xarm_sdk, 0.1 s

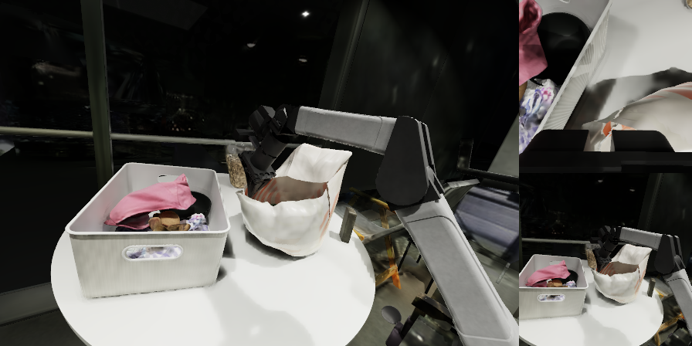R 531 80 173, 52 8 -85, 15 -99 0, 0. Camera 88 404 415, 76 -58 -30, -55 -81 18
arm.set_servo_cartesian([531.3, 79.7, 172.8, -180.0, -31.4, 8.7])
arm.set_gripper_position(0)

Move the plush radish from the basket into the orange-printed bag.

arm.set_servo_cartesian([527.5, 81.2, 169.9, -180.1, -30.3, 8.9])
